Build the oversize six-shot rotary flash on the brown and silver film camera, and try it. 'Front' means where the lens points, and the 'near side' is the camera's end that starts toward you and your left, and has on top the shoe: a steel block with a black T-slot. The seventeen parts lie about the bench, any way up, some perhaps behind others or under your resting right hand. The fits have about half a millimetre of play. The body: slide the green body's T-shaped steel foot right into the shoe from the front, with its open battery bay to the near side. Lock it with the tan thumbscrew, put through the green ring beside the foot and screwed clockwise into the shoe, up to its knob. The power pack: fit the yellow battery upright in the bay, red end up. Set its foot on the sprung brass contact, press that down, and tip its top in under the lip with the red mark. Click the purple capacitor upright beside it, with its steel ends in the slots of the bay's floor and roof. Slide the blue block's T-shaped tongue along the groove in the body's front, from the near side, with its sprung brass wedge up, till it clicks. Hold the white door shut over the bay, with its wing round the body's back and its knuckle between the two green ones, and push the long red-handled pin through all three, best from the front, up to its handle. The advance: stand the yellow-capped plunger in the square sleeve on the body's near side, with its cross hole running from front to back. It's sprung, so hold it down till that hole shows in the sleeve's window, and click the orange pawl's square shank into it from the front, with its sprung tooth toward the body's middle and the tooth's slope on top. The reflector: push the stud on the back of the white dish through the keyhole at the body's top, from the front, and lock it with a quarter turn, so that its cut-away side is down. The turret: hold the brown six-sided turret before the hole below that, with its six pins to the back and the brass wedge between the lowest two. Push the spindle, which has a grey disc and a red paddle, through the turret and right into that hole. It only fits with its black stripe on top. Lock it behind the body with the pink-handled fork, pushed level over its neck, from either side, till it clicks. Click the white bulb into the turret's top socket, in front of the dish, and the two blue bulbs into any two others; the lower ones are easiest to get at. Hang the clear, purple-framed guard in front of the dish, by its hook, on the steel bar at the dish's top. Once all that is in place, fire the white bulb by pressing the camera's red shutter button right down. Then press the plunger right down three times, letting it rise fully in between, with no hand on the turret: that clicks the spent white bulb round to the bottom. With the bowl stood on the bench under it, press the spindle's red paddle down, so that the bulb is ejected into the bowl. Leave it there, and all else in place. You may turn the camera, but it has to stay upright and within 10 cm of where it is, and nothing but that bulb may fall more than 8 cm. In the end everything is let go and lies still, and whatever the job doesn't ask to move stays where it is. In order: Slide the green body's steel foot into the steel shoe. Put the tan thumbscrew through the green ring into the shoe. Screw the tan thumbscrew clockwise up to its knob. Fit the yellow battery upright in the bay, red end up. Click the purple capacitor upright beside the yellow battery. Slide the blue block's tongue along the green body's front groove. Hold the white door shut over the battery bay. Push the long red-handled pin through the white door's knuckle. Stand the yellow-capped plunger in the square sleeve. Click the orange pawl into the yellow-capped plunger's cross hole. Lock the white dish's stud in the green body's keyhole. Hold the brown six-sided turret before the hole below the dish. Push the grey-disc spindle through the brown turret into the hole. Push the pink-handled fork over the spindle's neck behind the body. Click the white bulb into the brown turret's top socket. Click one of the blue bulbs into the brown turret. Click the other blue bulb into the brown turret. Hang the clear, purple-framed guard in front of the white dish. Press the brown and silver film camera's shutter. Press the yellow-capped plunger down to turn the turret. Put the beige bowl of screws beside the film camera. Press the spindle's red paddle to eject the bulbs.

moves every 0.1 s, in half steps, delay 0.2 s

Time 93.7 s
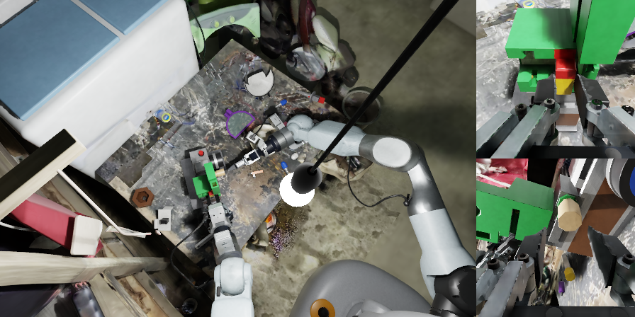C571 R487752327414508449491595529037e611695320 L473744306473547584596501530016e493663163

L500506497
L501506499
L500506497
L500506497
L500506497
L500506497
L500506497
L501504499
L500504503494500497490
L497506506493500496490
L496502510494500497490
L496500513494500497490
L498500511493500499490
L496500510e497510506
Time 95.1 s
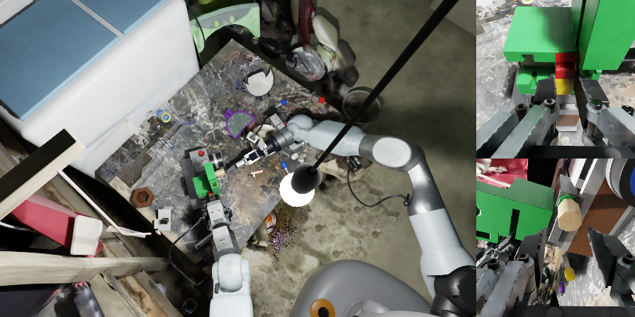C571 R487752327414508449491595529037e611695320 L472744307475552582596500529016e493663165

L499494507e494512497
L499490504
L500490503
L500494503
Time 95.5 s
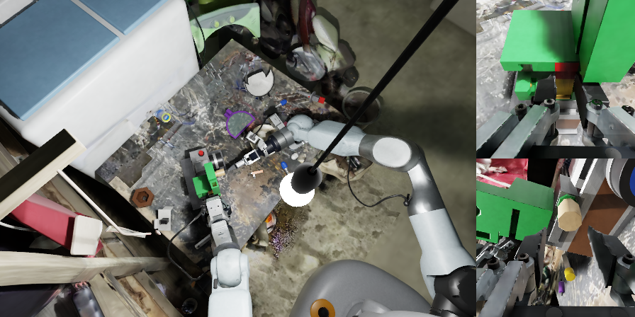C571 R487752327414508449491595529037e611695320 L472744308475554581596501529016e493664166

L500494503
L500494503
L500494500
L501496501
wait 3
L500498500500500500514
L500498500500500500506
hold
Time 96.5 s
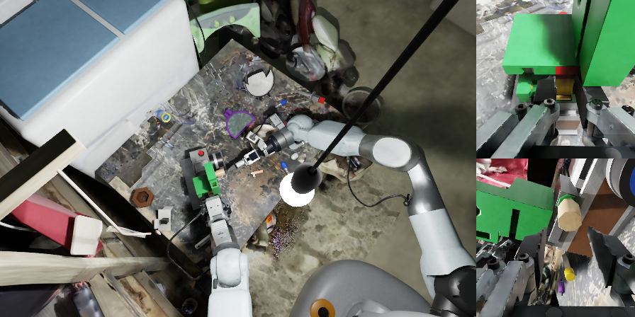C571 R487752327414508449491595529037e611695320 L472744309475554581596501529016e493663166

L506498503
L506498503
L503498503
L503498503
L506498503
L506498503
L503498503
L503498503
L506498503
L506498503
L503498503
L503498503
L506498503
L506498503
L503498503
L503498503
L507492493
L509486484
L511484477
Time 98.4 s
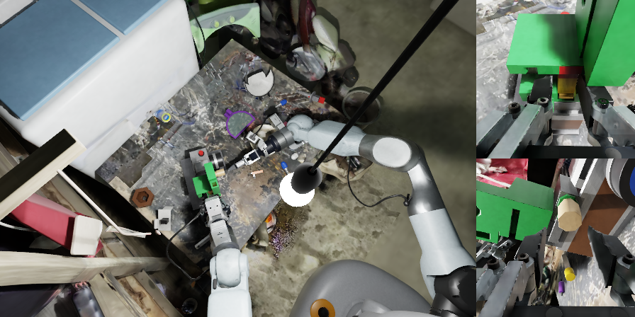C571 R487752327414508449491595529037e611695320 L472743308474554580595501530021e493663165

L508484477
L504490484
L500498494
hold
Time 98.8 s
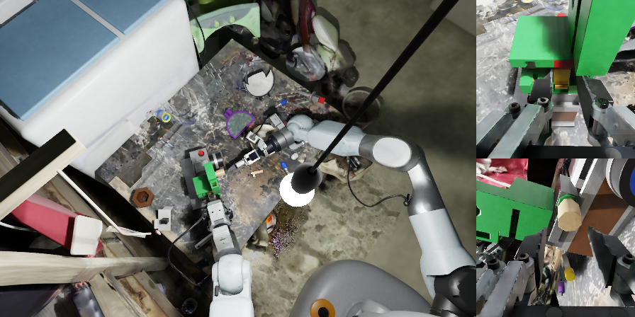C571 R487752327414508449491595529037e611695320 L474740304475553581596501529021e493661161

L497502497
L497500497
L497502497
L497502497
L497502497
L496500499
L496500499
L497500497
L497500497
L496500499
L502494480494504503500
L509490462490510507500
L507496460485518513500
L509512464478522515500
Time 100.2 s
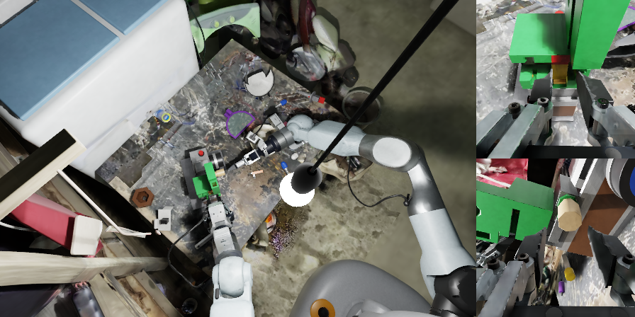C571 R487752327414508449491595529037e611695320 L475738301476555580597504526021e494658160

L503516470475522518516
L499512475477524519516
L499514475477524519513
L496516475478522521505
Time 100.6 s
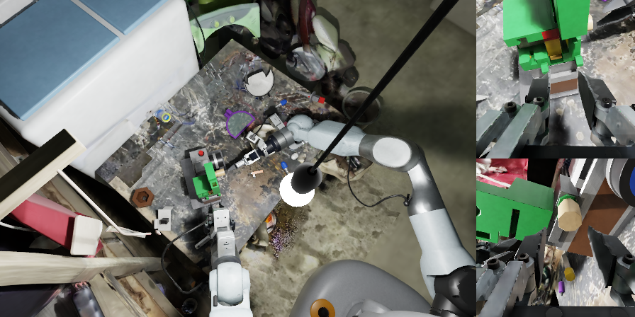C571 R487752327414508449491595529037e611695320 L477742294484567573598520504034e497651158

L501516476478522518500
L501516473478522518500
L496514475477524519500
L499516475477524519500
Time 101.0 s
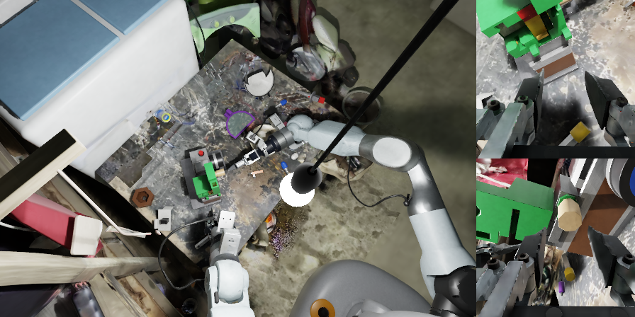C571 R487752327414508449491595529037e611695320 L479745290486575565594530485036e501647161

L498514476477522519500e515486517
L499514475477522519500e513488515
L502514477478524518500
L501514476478524518500
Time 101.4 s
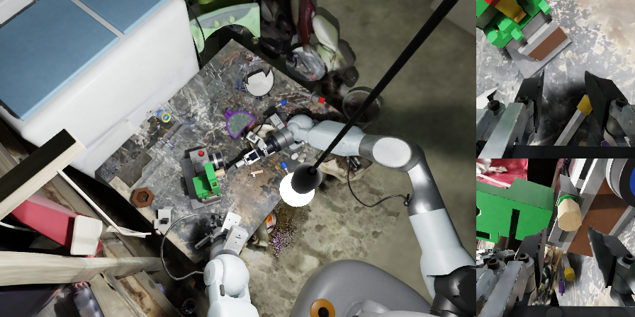C571 R487752327414508449491595529037e611695320 L480748285486583554585538463036e505642165

L498514476478522518500
L499514477478522518500
L501514476478524521500e510496518
L499514475478524521500e505500513
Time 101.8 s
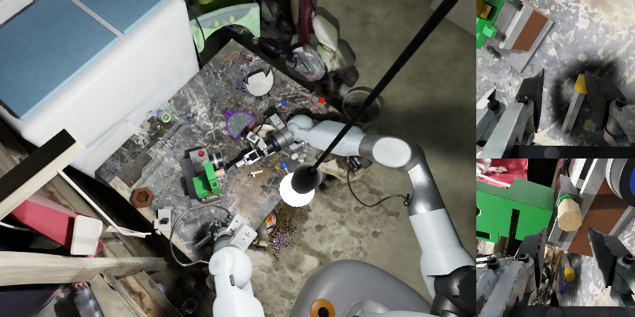C571 R487752327414508449491595529037e611695320 L481752279483590541569541440036e509639171

L508516477478524515500
L508518477476524516500
L501514476477524519500
L499514475477524519500e502506513
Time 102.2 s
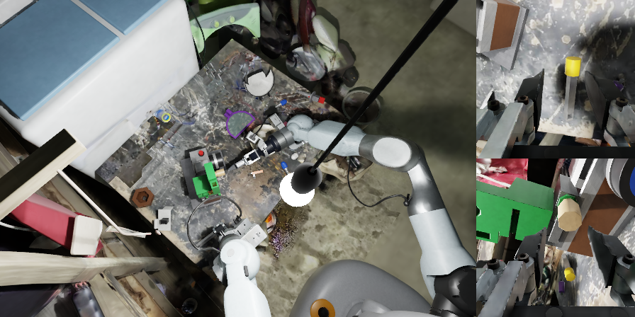C571 R487752327414508449491595529037e611695320 L482754275479593531554538425036e511639175

L501514473478524518500e490514507
L508518477479522516500
L511518477478524518500
L508516474475524518500e506506520
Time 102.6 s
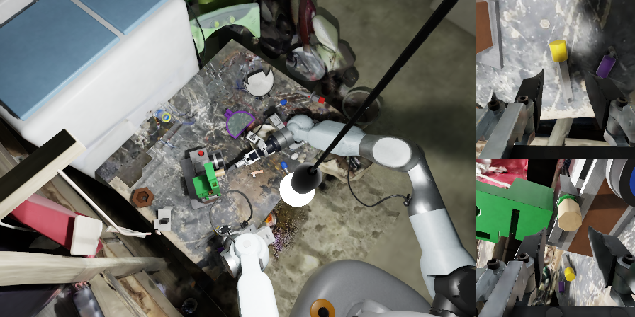C571 R487752327414508449491595529037e611695320 L482757270470593520535531412036e514639179

L502516472475524518500e495514511
L509518478479524516500
L509518478481522515500
L509516481482518513500e482524505
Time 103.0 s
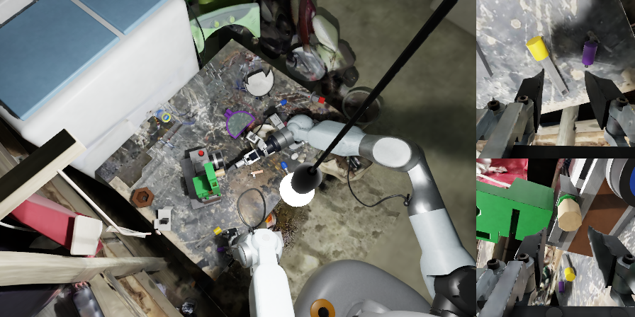C571 R487752327414508449491595529037e611695320 L483760266460591511515518403036e515640183

L507514484485514510500e479526502
L508510491492508503500
L503506491493508504500
L500506489490510507500e486516500
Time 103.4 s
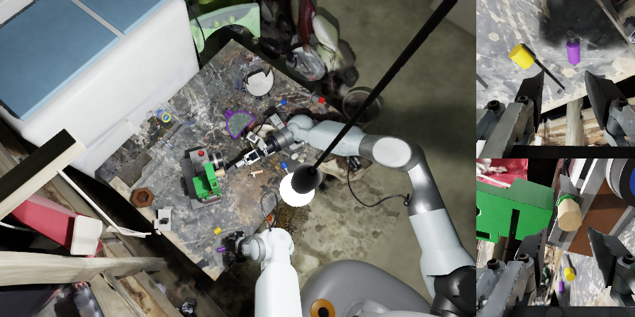C571 R487752327414508449491595529037e611695320 L484762263455589506504509400036e513643184

L502510486486512509500e482522502
L507514487489512506500
L505508494494508503500
L501502496e494506497
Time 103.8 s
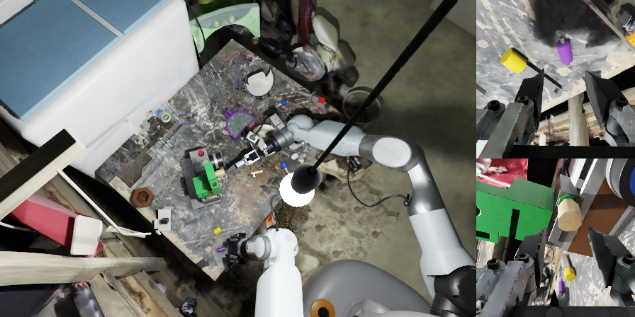C571 R487752327414508449491595529037e611695320 L485763261450587503495501400036e511645185

L496500499e493506496
hold
hold
hold
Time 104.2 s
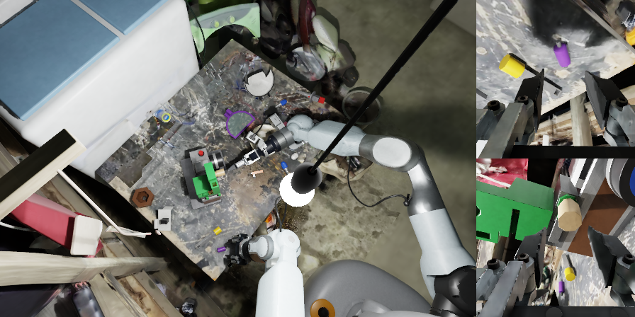C571 R487752327414508449491595529037e611695320 L485764260450587503494500400036e510647185

hold
L489520500
L477538501
L472550498500502500500e463552496
L473548499e457558490
L487532496
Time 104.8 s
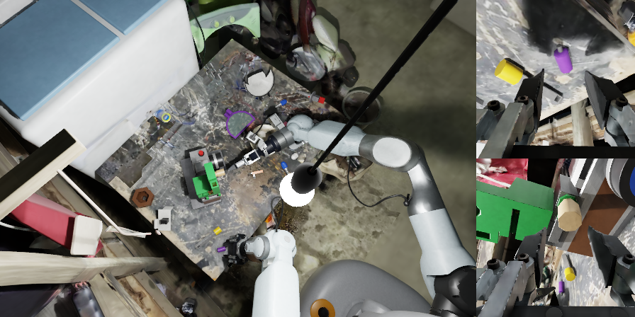C571 R487752327414508449491595529037e611695320 L481769261449586504492500400036e508650185

L494514500
L492506503e478528488
L496506502e478528488
L501506499
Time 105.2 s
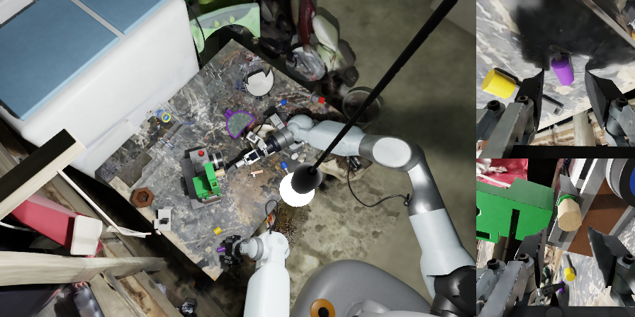C571 R487752327414508449491595529037e611695320 L479774261449586504493500400036e503657184

L501502501501500499464
L500500500500500500464
L501500499500500500473
L501500499500500500486
